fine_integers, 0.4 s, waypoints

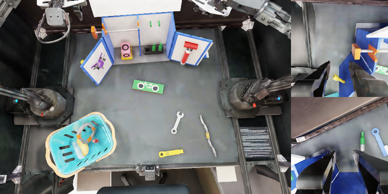R 314 -229 266, 53 1 -85, -34 -92 -22, 25. L 275 264 293, 0 -1 -100, 4 -100 1, 32. Camera -182 14 814, 25 -1 -97, -5 -100 -1
31422,-22894,26649,-28462,5951,-8164,2529,27537,26443,29279,31351,652,19,3235

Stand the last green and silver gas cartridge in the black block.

35513,-28036,11009,-30770,6289,-2898,2618,27538,26451,29285,31342,660,1,3252
